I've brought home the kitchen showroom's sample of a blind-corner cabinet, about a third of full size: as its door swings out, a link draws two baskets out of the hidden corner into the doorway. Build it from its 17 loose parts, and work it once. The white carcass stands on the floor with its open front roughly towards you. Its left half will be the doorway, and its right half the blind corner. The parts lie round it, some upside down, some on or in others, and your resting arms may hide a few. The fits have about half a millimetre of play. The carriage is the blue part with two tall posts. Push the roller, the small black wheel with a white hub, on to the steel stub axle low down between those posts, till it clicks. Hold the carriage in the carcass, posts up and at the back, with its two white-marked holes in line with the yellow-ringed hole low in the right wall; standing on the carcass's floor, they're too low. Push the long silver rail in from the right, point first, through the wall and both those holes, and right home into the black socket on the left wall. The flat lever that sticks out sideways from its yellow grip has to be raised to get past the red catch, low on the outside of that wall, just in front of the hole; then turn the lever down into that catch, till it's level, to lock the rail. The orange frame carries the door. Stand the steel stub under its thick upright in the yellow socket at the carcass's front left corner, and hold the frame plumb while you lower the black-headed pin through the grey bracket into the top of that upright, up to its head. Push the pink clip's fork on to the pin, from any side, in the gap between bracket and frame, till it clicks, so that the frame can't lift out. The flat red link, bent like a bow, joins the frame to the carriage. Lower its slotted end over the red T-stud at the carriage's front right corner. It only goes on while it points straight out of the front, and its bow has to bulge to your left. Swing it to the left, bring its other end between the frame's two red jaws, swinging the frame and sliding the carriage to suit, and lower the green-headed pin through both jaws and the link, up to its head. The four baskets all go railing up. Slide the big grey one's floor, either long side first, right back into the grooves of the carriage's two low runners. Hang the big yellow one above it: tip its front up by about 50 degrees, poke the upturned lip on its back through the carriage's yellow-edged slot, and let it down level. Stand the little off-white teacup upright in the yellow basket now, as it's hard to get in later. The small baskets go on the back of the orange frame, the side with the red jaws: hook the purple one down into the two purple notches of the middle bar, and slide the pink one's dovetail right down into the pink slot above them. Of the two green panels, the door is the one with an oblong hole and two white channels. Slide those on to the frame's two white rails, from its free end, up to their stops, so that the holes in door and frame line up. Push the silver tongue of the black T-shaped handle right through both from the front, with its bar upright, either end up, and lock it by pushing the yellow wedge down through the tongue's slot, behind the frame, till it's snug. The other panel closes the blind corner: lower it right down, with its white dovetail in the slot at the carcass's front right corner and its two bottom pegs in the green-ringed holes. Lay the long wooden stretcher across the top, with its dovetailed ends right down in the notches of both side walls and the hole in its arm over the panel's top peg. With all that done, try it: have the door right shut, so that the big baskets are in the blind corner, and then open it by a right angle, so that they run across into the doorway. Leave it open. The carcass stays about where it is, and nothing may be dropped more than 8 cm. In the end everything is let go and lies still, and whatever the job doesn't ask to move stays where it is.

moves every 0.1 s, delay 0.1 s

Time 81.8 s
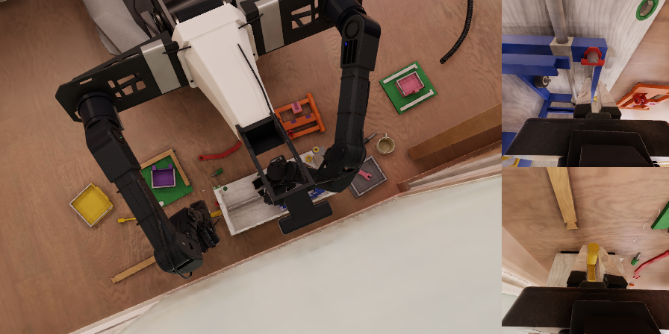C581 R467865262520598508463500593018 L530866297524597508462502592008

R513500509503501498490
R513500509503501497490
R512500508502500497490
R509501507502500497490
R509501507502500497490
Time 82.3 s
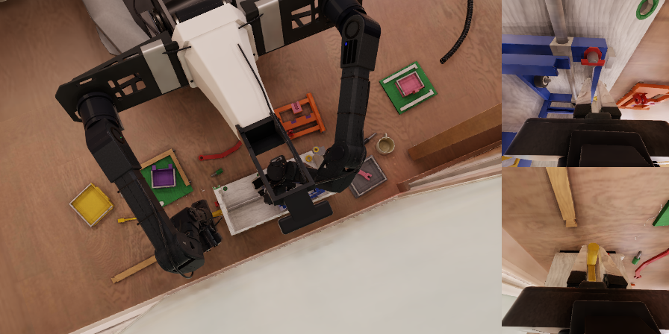C581 R468865263520598508464500593018 L530866297524597508462502592008

R508500506
R500500500500500500490
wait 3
L500500500500500500514
L500500500500500500508
L501500500500500500506
hold
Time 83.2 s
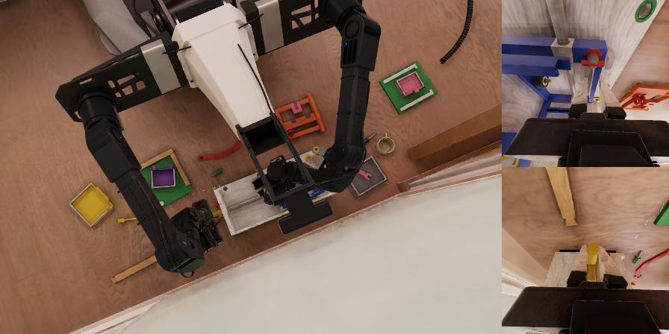C581 R469865263520598508464500593018 L530866297523597508461502592016

hold
hold
R503500501
R506500502500500498490
R508500503501500497490
R509500504501500497490
R509500504501500497490
R500500500500500500490
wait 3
R504500501500500499490
R506499501500500498490
R508499502501500497490
R510498502501500496490
R510498502501500496490
R510498502501500497490
R510498502501500497490
R510498502501500496490
R510498502500500496490
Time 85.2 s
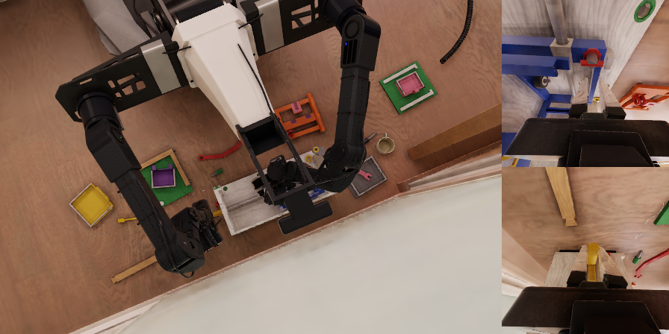C581 R469865263520598508464500593018 L530866298523597508461501592016

R510498502501500497490
R510498502501500497490
R510498502501500497490
R510498502500500496490
R510498502500500496490
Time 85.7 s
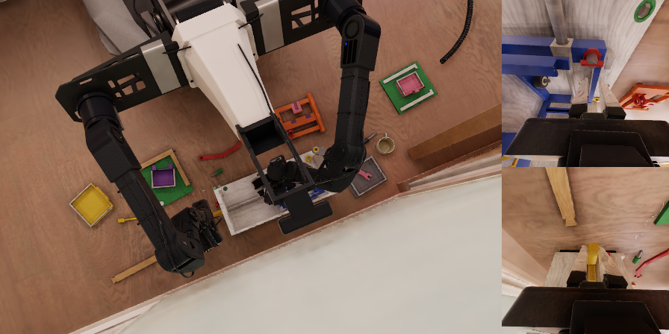C581 R469865263520598508464499593018 L530866298523597508461501592016

R510497501501500497490
R511497500501499497490
R510497500501499497490
R510497501501499497490
R510497501500499496490
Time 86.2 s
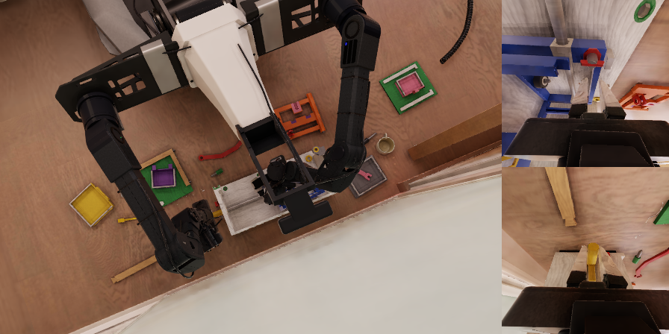C581 R469865263520598509464499593018 L530866298523597508461501592016

R510497501500500496490
R510497501500500496490
R510497501501499497490
R510497501501499497490
R510497501500500496490
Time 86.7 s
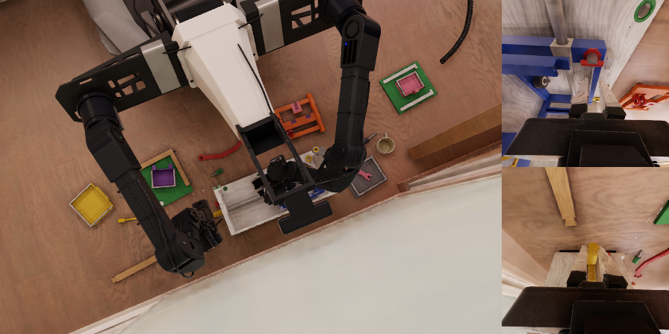C581 R469865263520598509464499593018 L530866298523597508461501592016

R510497501500500496490
R510497501500499496490
R510497501501499497490
R510496501500499496490
R510494501500500496490
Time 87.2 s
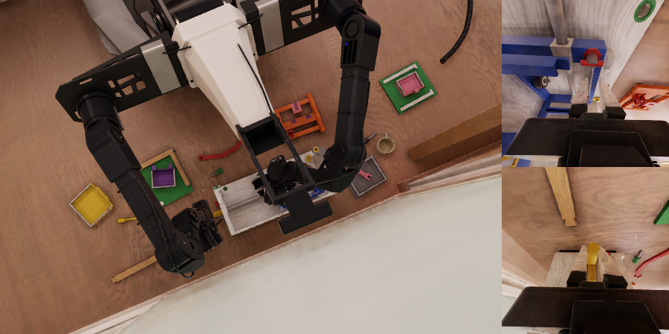C581 R469865263520598509464499593018 L530866298523597508461501592016

R510494502500500496490
R510495501500499497490
R510495501500499497490
R510495501501499496490
R510495501501499497490
R510495501501499497490
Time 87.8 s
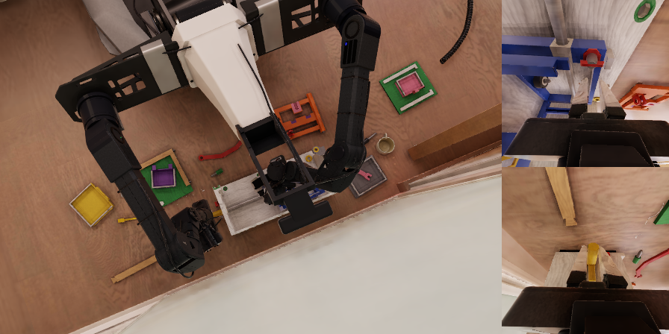C581 R469865263520598509464499593018 L530866298523597508461501592016

R510495501500499496490
R510495502500499496490
R510495501500500496490
R510495501501500497490
R510495500501499497490
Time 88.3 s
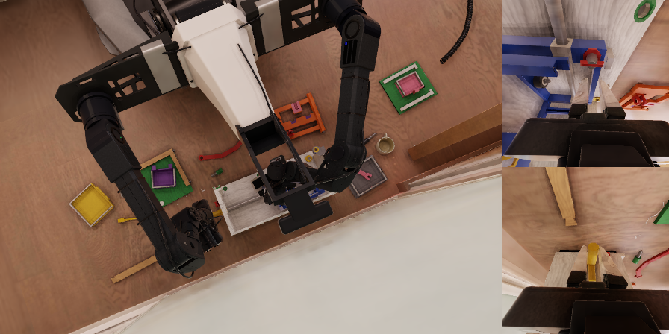C581 R469865263521598508464500593018 L530866298523597508461501592016

R506497501501499498519
R502500500500500499519 L500499500
R498501499499500501514
R493503497
R490492496 L498489499
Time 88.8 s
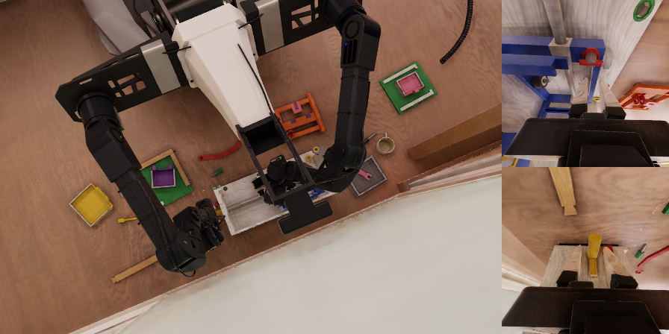C581 R472863264525596510464500593035 L530866298523597508462501592016

R488481495 L495478498
R486474494 L493470496
R487472493 L491467493
R489483494 L495479494
R492493495 L498491496
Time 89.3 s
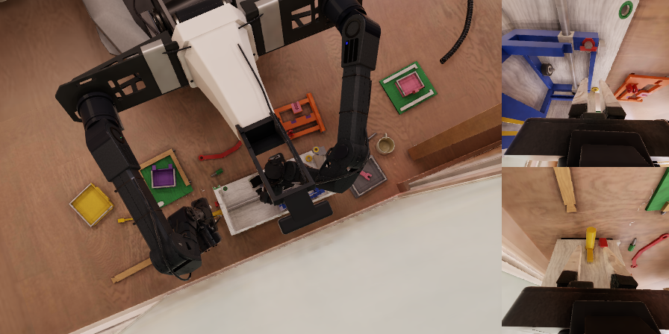C581 R470855264524596510464499593035 L528857298524597509462501592016

R493499496 L500498498
R493501498
R493501498
R493501498
R494501498
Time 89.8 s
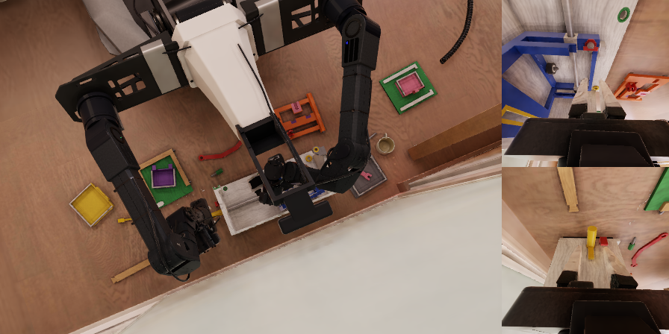C581 R469854263524597509464500593035 L528855297523597508462501592016

R497500499
hold
hold
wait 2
R508498502509499500500
R516496505517499500500
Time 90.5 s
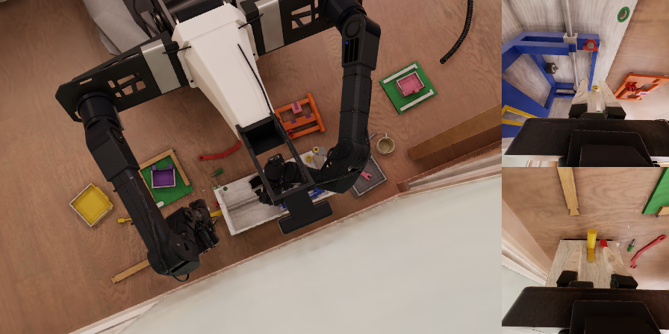C581 R468854264522597512463497593035 L528855297523597508462501592016

R523501500513500499500
R524508499507501499500
R514510510504501500500
R503510520
R495506522
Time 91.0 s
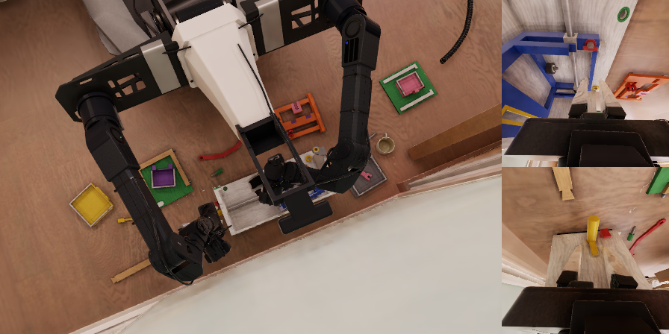C581 R475856266522594526463483592035 L528855297523597508462501592016

R493504521
R496502513
R497503511
R498505510
R497505512
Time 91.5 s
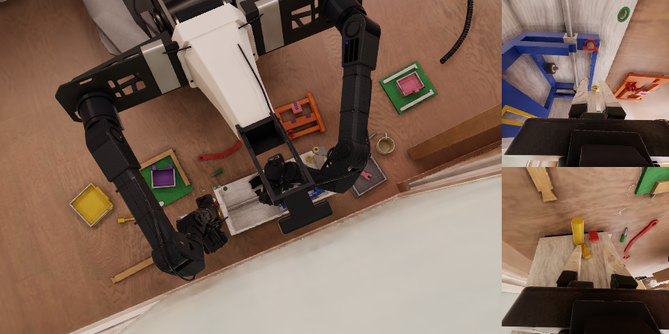C581 R473857271521594526464483592035 L528855297523597508462501592016

R498504510
R499505508
R500507506500500499500
R500508506
R499508507
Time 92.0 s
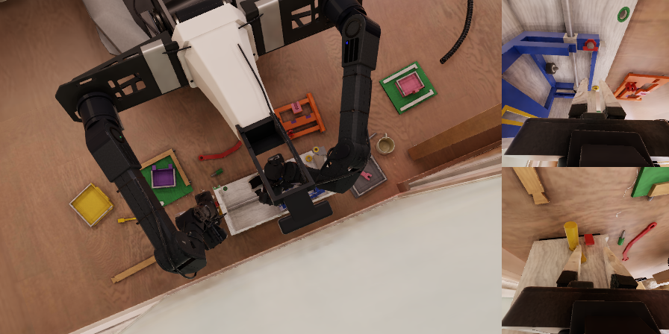C581 R472859273521594526463483592035 L528855297523597508462501592016

R500505506
R500503504
R500502502
hold
R501501502
R501501502
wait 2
